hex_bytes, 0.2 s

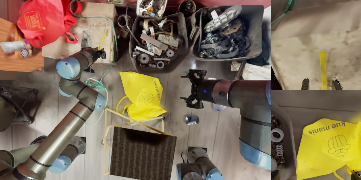R 190 518 -39, -34 94 1, -3 0 -100, 87. L -238 711 173, 11 89 45, -97 0 25, 31. Camera 864, -3 99 -10, 100 3 0

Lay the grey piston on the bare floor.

8008008008008008000007E37F578A800800800A4A
